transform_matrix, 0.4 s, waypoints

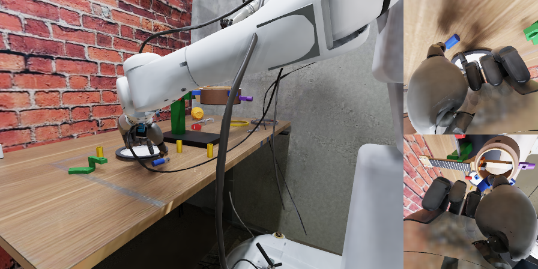R 431 -40 375, 23 -2 -97, -64 -75 -14, 18, tips -61 -149 227, -60 -178 227, -30 -140 134, -6 -137 139, 10 -146 127. L 491 344 38, -5 -25 -97, 99 -17 -1, 34, tips -61 149 219, -59 193 219, -28 153 120, -7 157 116, 12 161 110. Camera 28 820 242, 52 -83 -22, -85 -53 0
right matrix: 0.729 -0.644 0.233 0.431 -0.658 -0.753 -0.024 -0.040 0.191 -0.136 -0.972 0.375; gripper: 0.018; thumb: -0.061 -0.149 0.227; index: -0.060 -0.178 0.227; middle: -0.030 -0.140 0.134; ring: -0.006 -0.137 0.139; little: 0.010 -0.146 0.127
left matrix: 0.159 0.986 -0.050 0.491 0.953 -0.166 -0.252 0.344 -0.257 -0.007 -0.966 0.038; gripper: 0.034; thumb: -0.061 0.149 0.219; index: -0.059 0.193 0.219; middle: -0.028 0.153 0.120; ring: -0.007 0.157 0.116; little: 0.012 0.161 0.110

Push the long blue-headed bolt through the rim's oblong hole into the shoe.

right matrix: 0.729 -0.644 0.233 0.431 -0.658 -0.753 -0.024 -0.039 0.191 -0.136 -0.972 0.375; gripper: 0.000
left matrix: 0.153 0.987 -0.044 0.491 0.956 -0.159 -0.248 0.336 -0.252 -0.004 -0.968 0.011; gripper: 0.037; index: -0.059 0.192 0.219
